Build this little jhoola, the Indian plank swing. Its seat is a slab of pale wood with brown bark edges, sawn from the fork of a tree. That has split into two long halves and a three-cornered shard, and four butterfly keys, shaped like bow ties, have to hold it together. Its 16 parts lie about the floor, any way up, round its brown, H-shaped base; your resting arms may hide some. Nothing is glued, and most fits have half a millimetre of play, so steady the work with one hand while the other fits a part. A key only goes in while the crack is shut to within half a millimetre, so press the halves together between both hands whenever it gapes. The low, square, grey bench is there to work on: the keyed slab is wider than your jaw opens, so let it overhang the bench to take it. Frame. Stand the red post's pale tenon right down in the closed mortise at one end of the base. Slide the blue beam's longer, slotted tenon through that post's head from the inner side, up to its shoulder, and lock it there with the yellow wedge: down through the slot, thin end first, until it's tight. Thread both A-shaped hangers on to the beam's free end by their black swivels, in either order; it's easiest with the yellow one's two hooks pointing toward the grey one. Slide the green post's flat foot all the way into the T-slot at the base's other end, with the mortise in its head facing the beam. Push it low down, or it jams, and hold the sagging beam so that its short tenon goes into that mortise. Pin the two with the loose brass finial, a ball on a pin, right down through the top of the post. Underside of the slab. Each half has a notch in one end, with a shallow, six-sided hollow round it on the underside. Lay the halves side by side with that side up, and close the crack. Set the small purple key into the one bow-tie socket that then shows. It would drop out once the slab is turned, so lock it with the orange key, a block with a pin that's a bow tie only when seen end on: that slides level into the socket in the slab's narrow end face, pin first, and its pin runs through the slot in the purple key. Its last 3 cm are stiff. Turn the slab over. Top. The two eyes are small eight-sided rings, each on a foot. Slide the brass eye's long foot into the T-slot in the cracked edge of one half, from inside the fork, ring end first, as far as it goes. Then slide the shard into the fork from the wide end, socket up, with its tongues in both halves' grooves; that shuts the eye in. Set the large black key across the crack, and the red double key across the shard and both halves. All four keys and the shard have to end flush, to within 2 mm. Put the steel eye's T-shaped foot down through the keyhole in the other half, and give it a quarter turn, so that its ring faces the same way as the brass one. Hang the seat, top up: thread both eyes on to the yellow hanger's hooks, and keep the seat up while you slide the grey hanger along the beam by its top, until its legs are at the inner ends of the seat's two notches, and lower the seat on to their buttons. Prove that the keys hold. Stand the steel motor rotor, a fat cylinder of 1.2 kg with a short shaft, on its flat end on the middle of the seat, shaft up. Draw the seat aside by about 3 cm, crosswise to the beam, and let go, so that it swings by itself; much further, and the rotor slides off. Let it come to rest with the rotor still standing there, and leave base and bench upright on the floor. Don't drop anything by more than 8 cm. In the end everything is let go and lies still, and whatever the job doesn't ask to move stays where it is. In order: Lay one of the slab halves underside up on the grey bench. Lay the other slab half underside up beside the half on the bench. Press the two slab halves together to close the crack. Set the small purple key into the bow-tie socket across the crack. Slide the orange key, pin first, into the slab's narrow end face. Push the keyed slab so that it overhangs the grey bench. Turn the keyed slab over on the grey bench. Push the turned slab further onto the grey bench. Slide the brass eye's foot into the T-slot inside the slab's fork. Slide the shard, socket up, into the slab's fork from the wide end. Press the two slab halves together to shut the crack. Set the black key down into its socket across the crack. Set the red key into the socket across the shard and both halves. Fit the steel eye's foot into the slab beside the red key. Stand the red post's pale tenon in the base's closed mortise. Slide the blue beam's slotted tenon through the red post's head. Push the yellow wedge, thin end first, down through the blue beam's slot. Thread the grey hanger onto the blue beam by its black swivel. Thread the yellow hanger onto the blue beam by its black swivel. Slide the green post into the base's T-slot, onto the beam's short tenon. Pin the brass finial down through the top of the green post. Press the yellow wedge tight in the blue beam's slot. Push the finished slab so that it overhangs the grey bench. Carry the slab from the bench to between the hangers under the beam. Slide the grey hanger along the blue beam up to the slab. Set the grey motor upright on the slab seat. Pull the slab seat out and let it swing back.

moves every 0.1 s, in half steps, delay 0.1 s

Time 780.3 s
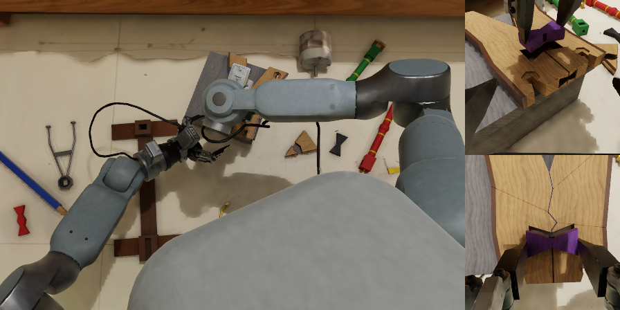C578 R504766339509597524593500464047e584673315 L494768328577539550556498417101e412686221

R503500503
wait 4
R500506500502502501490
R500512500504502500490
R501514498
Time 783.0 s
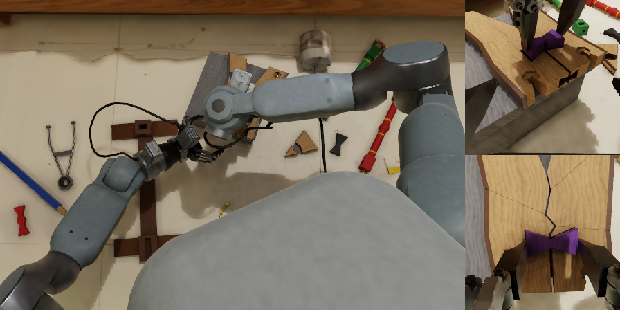C578 R505769340510596527593501463047e582667321 L494768328577539550556498417101e412686221

R499500502
R502500501e495484513
R503502499e494482515
R502500501
R501500498
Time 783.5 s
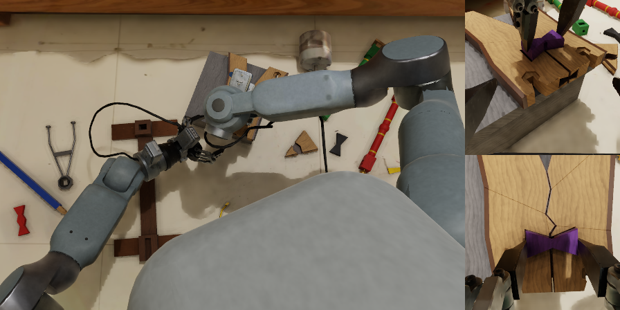C578 R504769340510596527593501464047e582666322 L494768328577539550556498417101e412686221

R501502498
R497504501
R497506501
R497506501e490488509
R499504502e492488510
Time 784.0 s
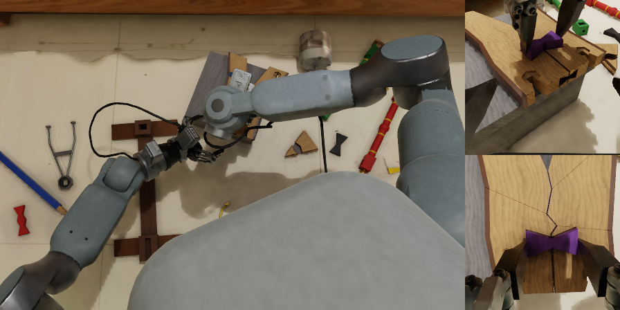C578 R504770340510596527593501463047e581665322 L494768328577539550556498417101e412686221

hold
hold
hold
R500500500500500500514
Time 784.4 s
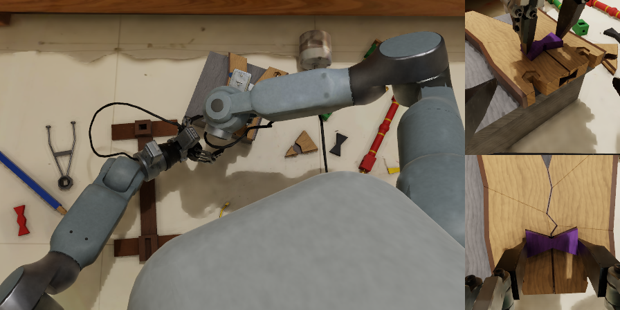C578 R504770340510596527593501464047e581664323 L494768328577539550556498417101e412686221

R500500500500500500506
hold
hold
hold
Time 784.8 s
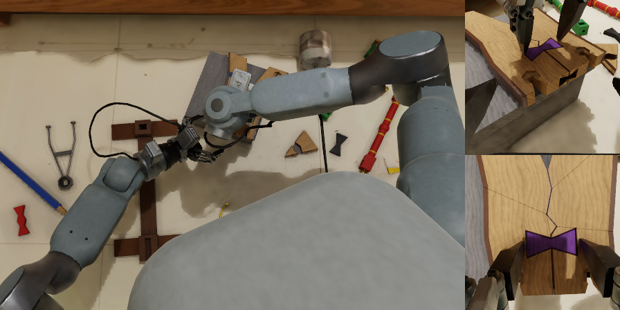C578 R504770340510596527593501464053e581664323 L494768328577539550556498417101e412686221

hold
R498486495
R495470492
R496476492
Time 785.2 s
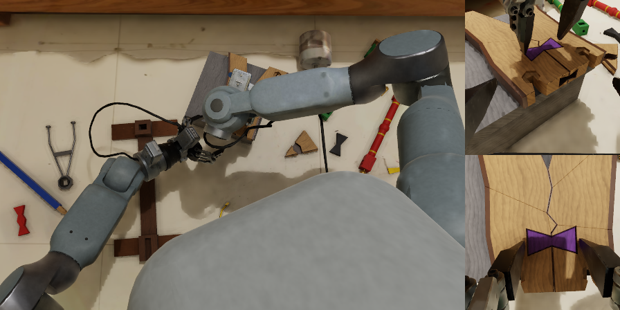C578 R504769339510596527593501464053e581664323 L494768328577539550556498417101e412686221

R501490498
R504498500
hold
hold
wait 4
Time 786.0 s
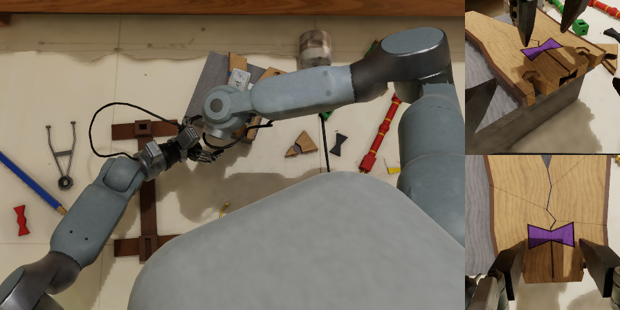C578 R504767339510596527593501464053e581663324 L494768328577539550556498417101e412686220

hold
L479494482500502504500
L457490461499504508500
L455492460499504508500
L464500453498506512493
L470506444497508518493
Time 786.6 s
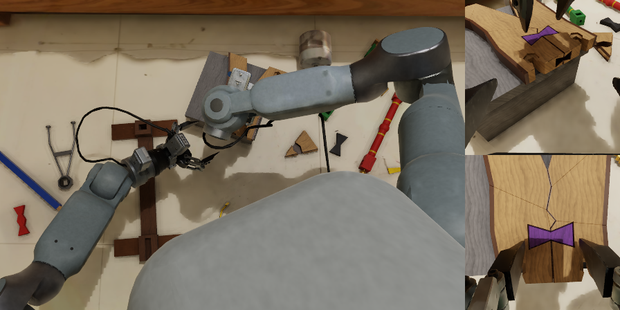C578 R504767339510596527593501464053e581663324 L487767322576543549554500416101e406682215

L460510436498510523494
L479502458500506513500
L480502461498506512494
L473508447497508518494
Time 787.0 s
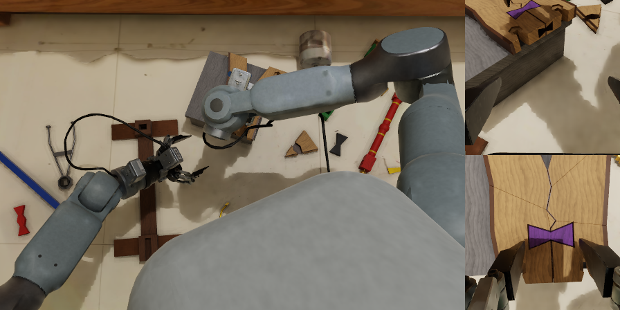C578 R504767339510596527593501464053e581663324 L480768312572553544549505413094e400676209

L458510435496508522495e475468459
L479502460498506512500e487484472
L482502461498506510494
L468506450498508516494
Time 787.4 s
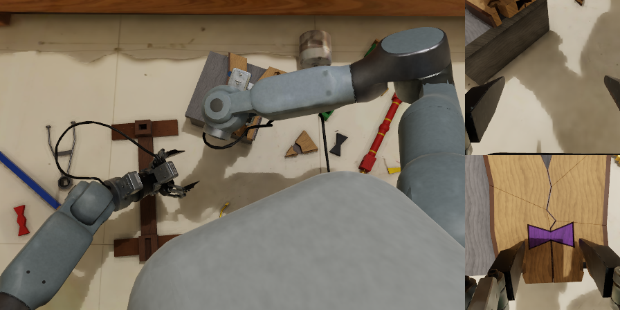C578 R504767339510596527593501464053e581663324 L474770303567562540544509411089e396671203

L456512435496508522500
L479506460499506515500
L483502460500506513494
L470506448498508516494
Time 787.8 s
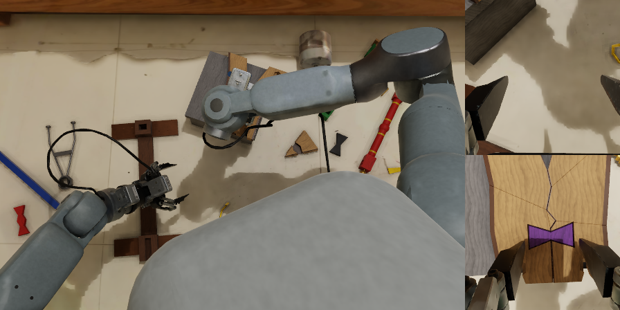C578 R504767339510596527593501464053e581663324 L468772294561571536538514409083e392665199

L459512433494510521495
L479506460498506512500
L481504459498506512494
L467508445497508518494
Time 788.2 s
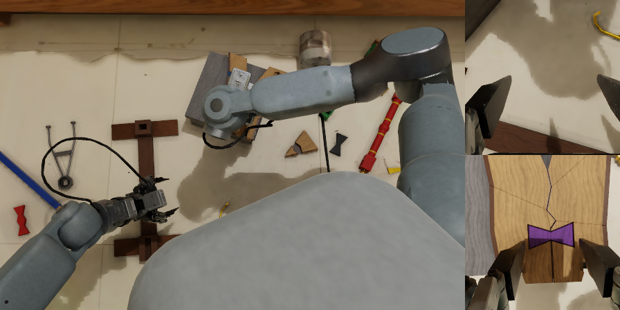C578 R504767339510596527593501464053e581663324 L461773284554578532532516407078e389660195

L459510433496508522495
L479504458498506512500e496484475
L481504459498506510494e498484476
L468508450498506516494
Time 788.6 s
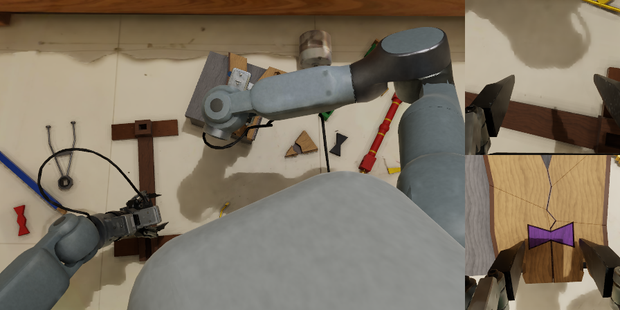C578 R504767339510596527593501464053e581663324 L455775274545585528525518405072e388655190

L458512435496508522500
L479506458498506512500
L481504459498506512494
L466508447497508518494
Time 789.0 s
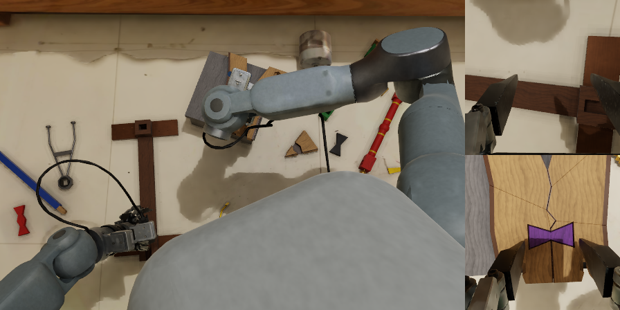C578 R504767339510596527593501464053e581663324 L448777265536590525519519404067e386650187

L461510432496508522495
L480506456498506512500
L482504457496506511494
L466508447497508518494
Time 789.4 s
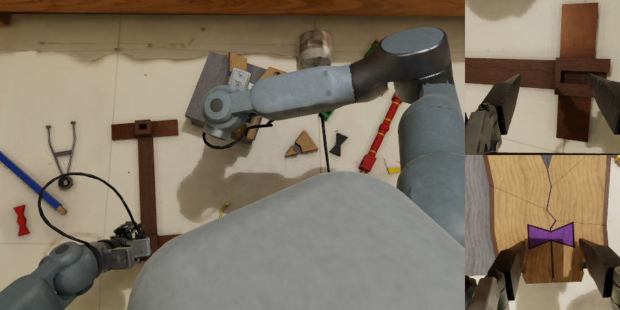C578 R504767339510596527593501464053e581663324 L442778256526594522512520403061e386645184

L459510431496508522500
L479506454496504511500
L479506458496506511500
L466508449497508518500
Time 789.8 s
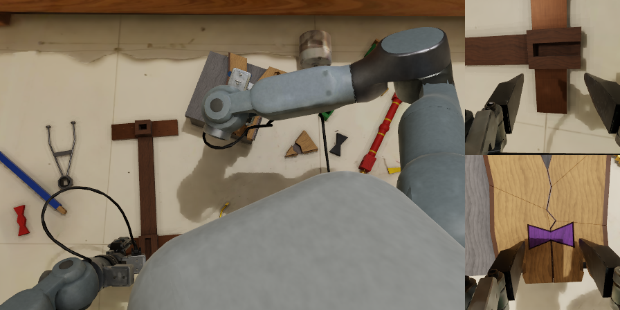C578 R504767339510596527593501464053e581663324 L436780246516597520505519402057e385641182

L462510430496508522500
L481506453496504511500
L480506456496506511500
L464508448497508518500
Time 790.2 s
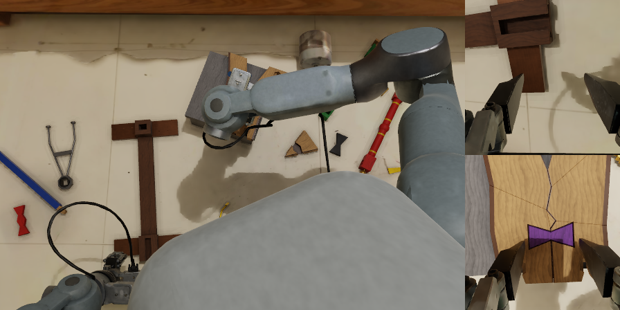C578 R504767339510596527593501464053e581663324 L429781237505598518498518402057e385639180

L460512430497508520500e505490481
L480508452496504511500e506496483
L476506455495504513500
L461506451497508518500
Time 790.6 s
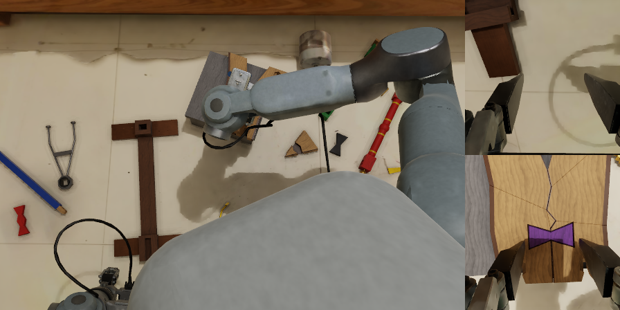C578 R504767339510596527593501464053e581663324 L423783227494598516491516402057e385637177

L462510430497508520500
L474508450497504514500
L476510450495506513500
L462508447497508518500
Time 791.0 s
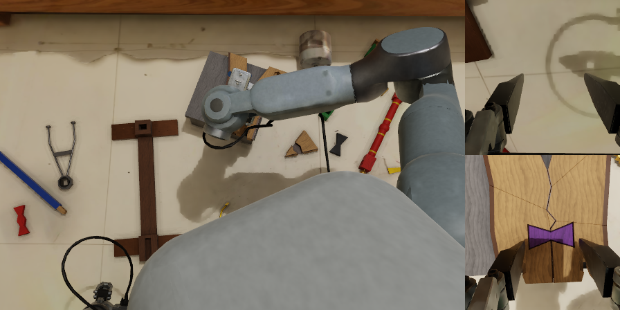C578 R504767339510596527593501464053e581663324 L416784218483597516485513402057e386637176

L459512427494508521500
L477508453495504513500
L478510456495504513500e513508477
L464510448497508518500e532512444
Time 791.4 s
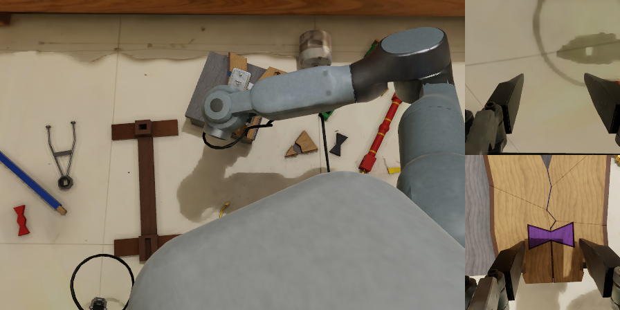C578 R504767339510596527593501464053e581663324 L410785209472595515478509403057e387638174

L461512428495506519500
L470506444495502513500
L475504459496502511500
L475504469498504512500
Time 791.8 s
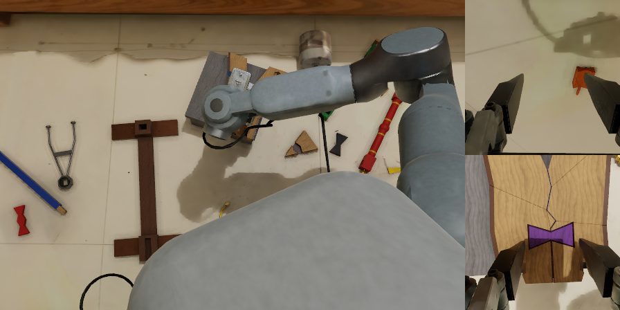C578 R504767339510596527593501464053e581663324 L404787199462591515473505404057e393640165

L479506464498502510500
L480504469497502507500
L482504474497502507500
L485502482499502508500e523504472
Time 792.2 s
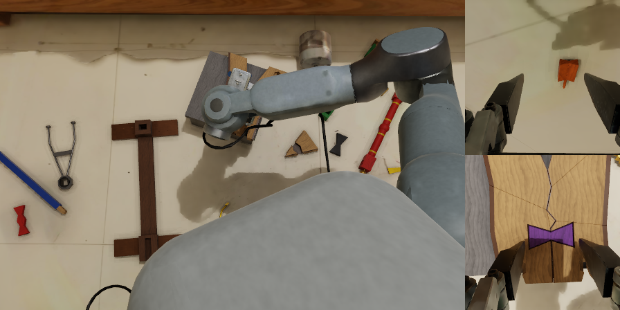C578 R504767339510596527593501464053e581663324 L401788194457589516470502405057e397641159

L490504481e524504470
L488502481499500504500
L487502484498502506500
L488502485
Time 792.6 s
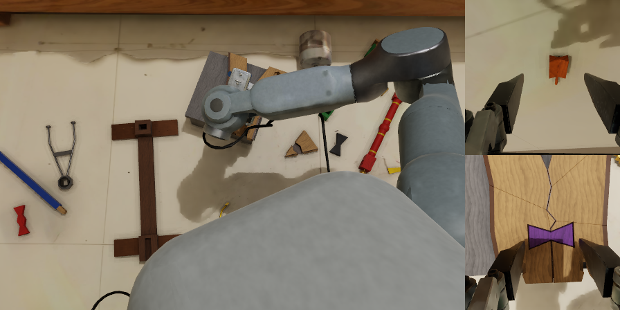C578 R504767339510596527593501464053e581663324 L399788191454587516469501405057e400641155

L493502489e521502478
L496500494e518500479
L496500494
L497500497
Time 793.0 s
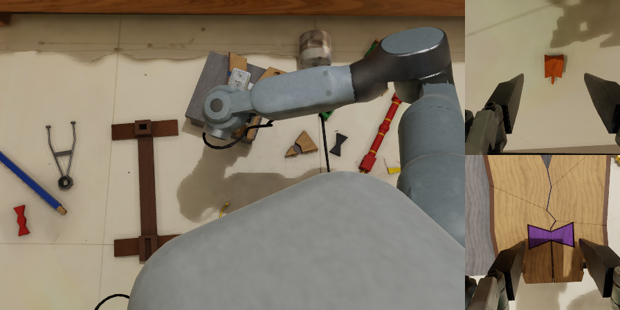C578 R504767339510596527593501464053e581663324 L398788190453587516469500405057e403642153

hold
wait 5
L489518502499500502487
L479534505499500502487
L478530507502500501490e534524477
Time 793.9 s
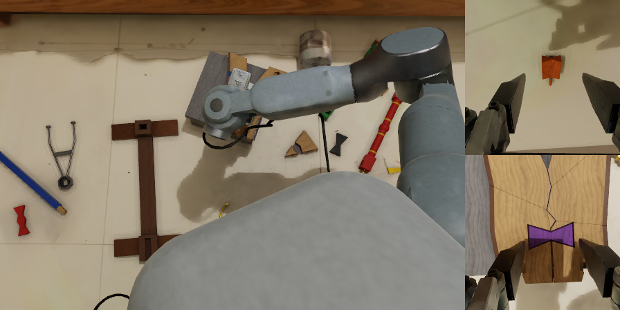C578 R504767339510596527593501464053e581663324 L397791190453587515469500405050e404643152

L481524506502500501492e538520473
L483522500499498502494
L484520503
L489514507
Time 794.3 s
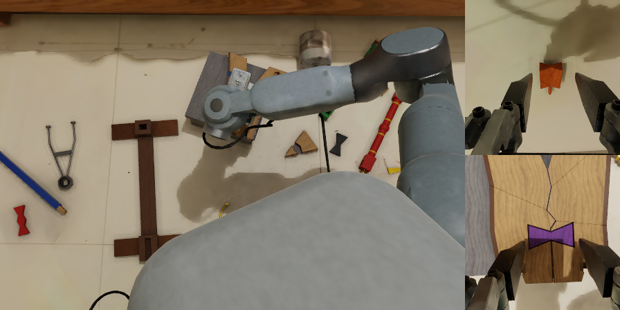C578 R504767339510596527593501464053e581663324 L393796190453587515469500405040e410647148

L492512505e531512480
L494512504e536514477
L492512499
L489512502
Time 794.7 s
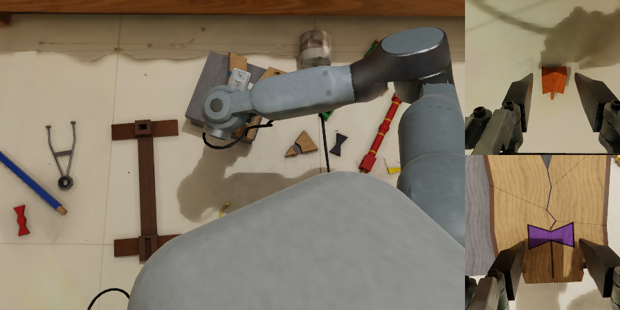C578 R504767339510596527593501464053e581663324 L392798191452587515469500405040e414650146

L492512505
L496508505e521510489
L499504504500500500494e519506488
L500500500500498500494
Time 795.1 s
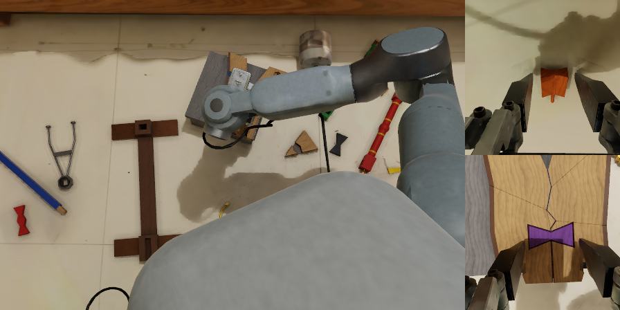C578 R504767339510596527593501464053e581663324 L391800192452587515469500405039e416652145

hold
hold
hold
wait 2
L500500500501500498466
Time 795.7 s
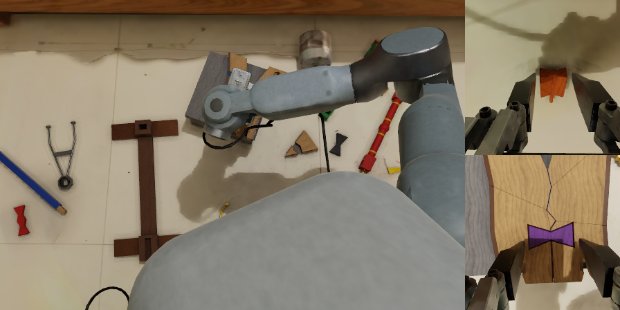C578 R504767339510596527593501464053e581663324 L390800192452587515469499405034e417652145

L500500500501500498466
L499500502500500500477
L499500502500500500478
L501500503502500501478
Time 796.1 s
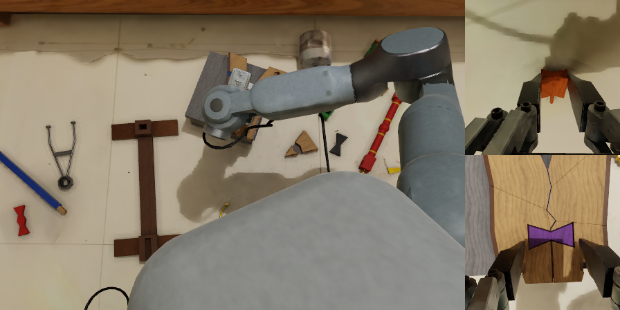C578 R504767339510596527593501464053e581663324 L390800192453587515469499405023e417652145

L502500501502500501478
hold
hold
hold
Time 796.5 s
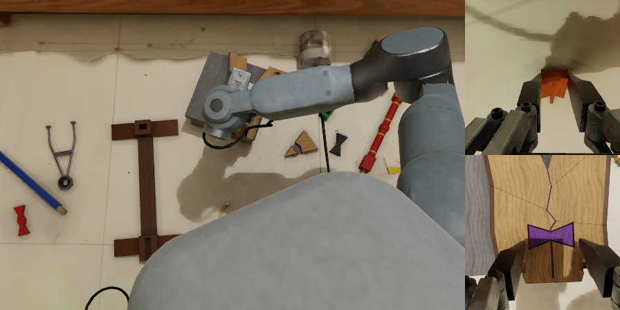C578 R504767339510596527593501464053e581663324 L391800192452587516469500405023e417651145

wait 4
R502498501495512507492 L500470500
R503498499493524514492 L501440503
R502498501494518511494 L502452507
R501498496492516510490 L523468530500510494490
R500498496491520514491 L537472544500518489490e491474497
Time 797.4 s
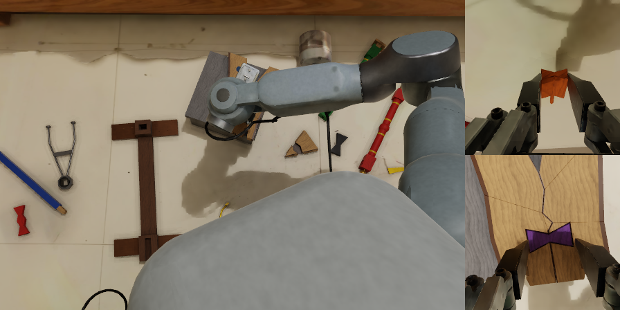C578 R504766339506597522588505453044e585663322 L391792192453587516468500405023e413645144

R504498500493520512494 L537470550499518491490e493478495
R501498496493520512490 L539480549501516492490
R500498496493520512491 L547488558502522490490
R503498497493520512494 L550492561500524487490
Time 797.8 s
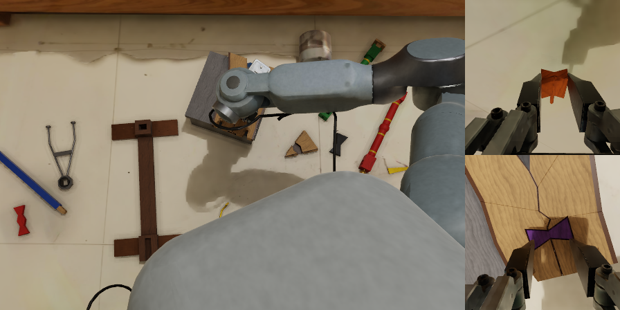C578 R505765339500599517580510440032e591664319 L399788201461590521456502410023e411642145

R501500496495512509500 L531494543501514492490
R501500498495512509491e519524471 L530492545502514494490
R500498496492518510492e522530463 L541492550500518494490
R504498495491522512494 L549490563502520490490
